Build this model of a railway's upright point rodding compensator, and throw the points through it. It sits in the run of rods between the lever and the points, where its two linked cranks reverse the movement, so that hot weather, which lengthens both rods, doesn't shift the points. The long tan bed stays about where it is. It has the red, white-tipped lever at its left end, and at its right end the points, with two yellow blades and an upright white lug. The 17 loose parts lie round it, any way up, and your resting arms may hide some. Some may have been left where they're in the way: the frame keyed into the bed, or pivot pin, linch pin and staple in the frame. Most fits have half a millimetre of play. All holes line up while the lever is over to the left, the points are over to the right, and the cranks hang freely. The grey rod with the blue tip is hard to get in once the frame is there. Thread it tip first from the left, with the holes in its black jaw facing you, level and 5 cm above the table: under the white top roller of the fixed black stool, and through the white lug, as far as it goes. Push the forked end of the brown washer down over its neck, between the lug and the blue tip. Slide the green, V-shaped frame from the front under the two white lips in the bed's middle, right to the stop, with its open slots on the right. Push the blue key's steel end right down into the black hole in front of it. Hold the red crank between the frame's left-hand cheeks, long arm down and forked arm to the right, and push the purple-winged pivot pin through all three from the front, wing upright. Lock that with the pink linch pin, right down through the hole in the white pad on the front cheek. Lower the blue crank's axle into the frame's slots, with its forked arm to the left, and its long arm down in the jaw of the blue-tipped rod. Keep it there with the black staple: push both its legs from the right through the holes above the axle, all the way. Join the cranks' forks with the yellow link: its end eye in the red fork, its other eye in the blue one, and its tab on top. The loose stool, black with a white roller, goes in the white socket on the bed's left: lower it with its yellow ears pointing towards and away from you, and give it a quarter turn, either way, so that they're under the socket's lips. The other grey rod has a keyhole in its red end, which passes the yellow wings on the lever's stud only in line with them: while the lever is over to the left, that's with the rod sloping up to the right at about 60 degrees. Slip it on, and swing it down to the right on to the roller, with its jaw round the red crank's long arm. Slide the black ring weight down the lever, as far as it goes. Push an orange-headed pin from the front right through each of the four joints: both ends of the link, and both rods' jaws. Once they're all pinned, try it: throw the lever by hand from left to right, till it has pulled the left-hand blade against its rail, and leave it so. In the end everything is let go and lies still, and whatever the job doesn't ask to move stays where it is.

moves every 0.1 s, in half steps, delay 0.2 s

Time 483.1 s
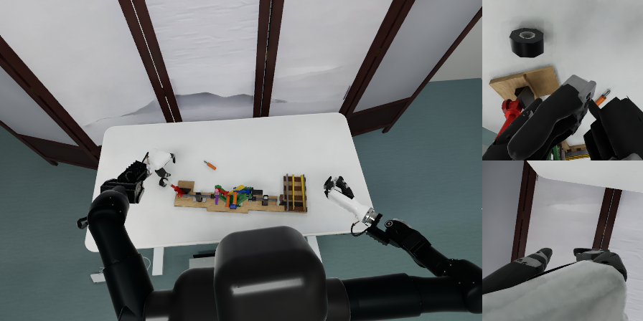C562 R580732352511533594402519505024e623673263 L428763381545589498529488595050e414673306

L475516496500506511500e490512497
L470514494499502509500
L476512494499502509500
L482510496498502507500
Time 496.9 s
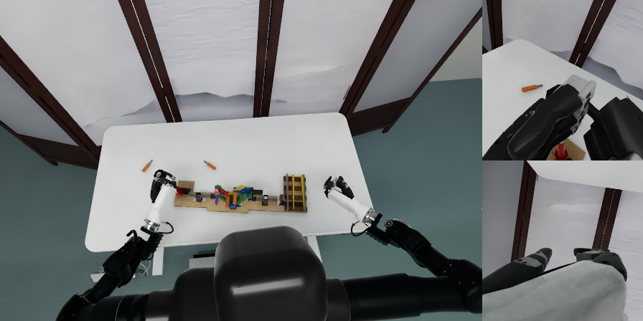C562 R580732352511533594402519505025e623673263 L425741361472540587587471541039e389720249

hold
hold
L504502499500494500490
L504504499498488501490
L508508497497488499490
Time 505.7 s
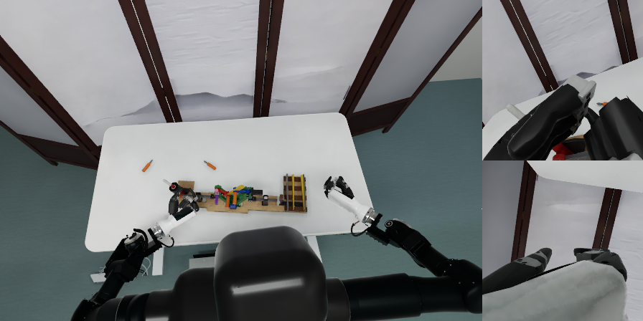C562 R580732352511533594402519505025e623673263 L447751353501504600590544497022e393725248

L511504490508522533500
L505508490508520533500
L502506489509520535500
L500508489509520535500e473456525
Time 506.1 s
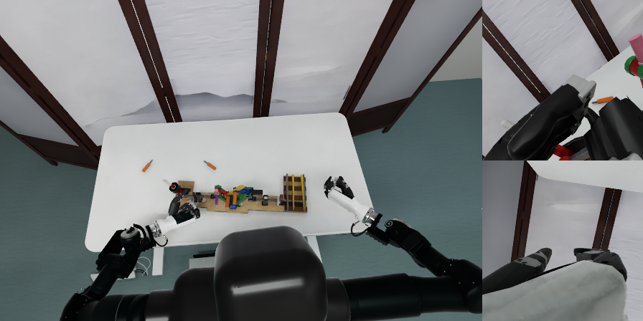C562 R580732352511533594402519505025e623673263 L449753350516501599575565487022e389719252

L497506491508520533500e474452527
L489504493511518534500
L488506491511518534500
L486510490509518535500
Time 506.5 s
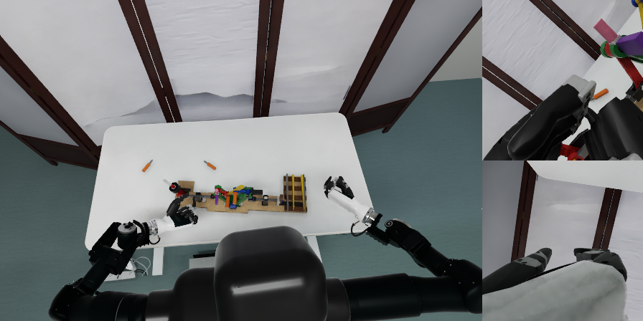C562 R580732352511533594402519505025e623673263 L449755348528501596558580482022e385713255

L483510494509518535500
L479508495511518534500e484452521
L475508496511516534500e484450521
L465502504514516538500
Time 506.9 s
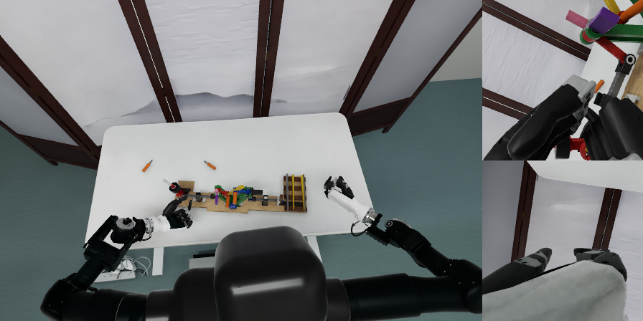C562 R580732352511533594402519505025e623673263 L447758346540504592534592481022e383707258

L467504502511516536500
L465506502509516535500
L463508503511514534500
L458508507511514536500e495460515
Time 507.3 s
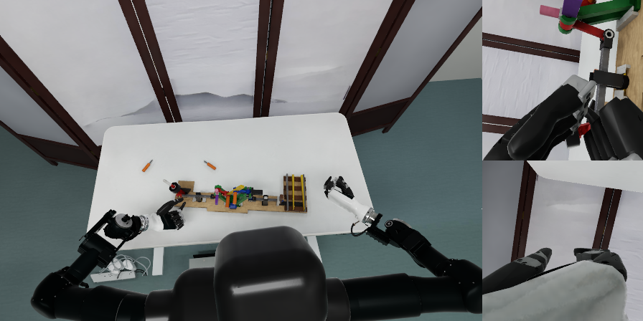C562 R580732352511533594402519505025e623673263 L440759346549509587507599486022e381699261

L456508508509514537500e495458517
L451496522513514536500
L449502519511512536500
L449510517509512537500
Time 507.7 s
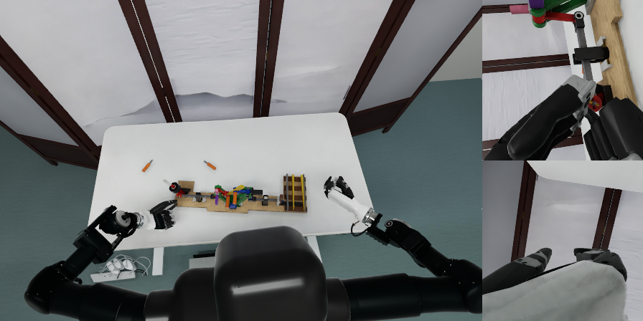C562 R580732352511533594402519505025e623673263 L431762347556518581477597494022e380693264

L449510519509512535500
L446512522509512535500e504476522
L447514524507512536500e505474526
L444502538509512537500
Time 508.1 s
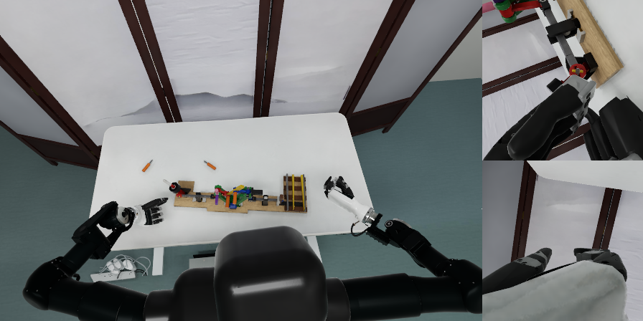C562 R580732352511533594402519505025e623673263 L422765349557527578455589501022e380690266

L445508535509512535500
L446516533504514535500
L446518533502514535500
L448516538502512535500e518488542
